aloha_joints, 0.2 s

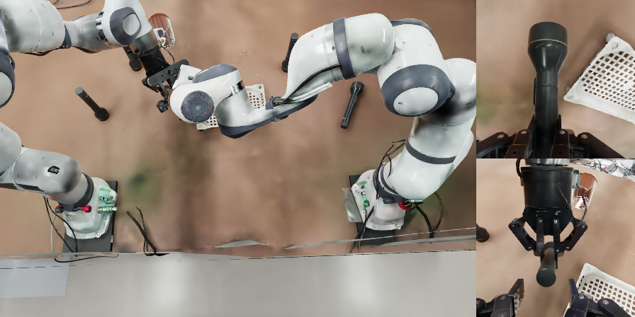R joints 42 27 37 -101 -67 135 85, 267 177 264, 54 32 -78, 51 -86 1, 54. L joints -11 5 -21 -132 -28 117 -44, 329 217 172, -45 -26 -85, 51 -86 -1, 22. Camera -232 -19 1112, 31 0 -95, -3 -100 -1
[-0.184, 0.081, -0.363, -2.305, -0.489, 2.047, -0.774, 0.25, 0.734, 0.464, 0.652, -1.765, -1.161, 2.349, 1.490, 0.61]

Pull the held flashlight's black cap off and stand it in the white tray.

[-0.184, 0.081, -0.363, -2.305, -0.489, 2.047, -0.774, 0.01, 0.748, 0.542, 0.623, -1.713, -1.213, 2.370, 1.508, 0.61]
